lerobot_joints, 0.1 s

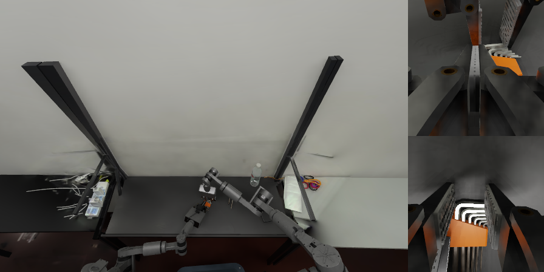R joints -29 103 65 -53 22 96 65, 509 -29 17, 15 -5 -99, -32 -95 1, 26. L joints 53 97 -23 -88 22 64 -71, 478 7 26, 76 -40 -51, -49 -87 -5, 0. Camera -48 1 1213, 70 -2 -72, -6 -100 -3
{"right_j1.pos": -29.1, "right_j2.pos": 103.4, "right_j3.pos": 64.7, "right_j4.pos": -53.2, "right_j5.pos": 22.5, "right_j6.pos": 95.8, "right_j7.pos": 65.5, "right_grip.pos": 32, "left_j1.pos": 53.0, "left_j2.pos": 97.3, "left_j3.pos": -23.5, "left_j4.pos": -88.4, "left_j5.pos": 22.3, "left_j6.pos": 64.3, "left_j7.pos": -71.0, "left_grip.pos": 0}

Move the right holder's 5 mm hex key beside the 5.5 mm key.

{"right_j1.pos": -28.5, "right_j2.pos": 103.2, "right_j3.pos": 64.9, "right_j4.pos": -52.7, "right_j5.pos": 22.7, "right_j6.pos": 95.8, "right_j7.pos": 65.1, "right_grip.pos": 24, "left_j1.pos": 52.4, "left_j2.pos": 97.6, "left_j3.pos": -23.8, "left_j4.pos": -88.6, "left_j5.pos": 19.9, "left_j6.pos": 65.6, "left_j7.pos": -69.7, "left_grip.pos": 0}
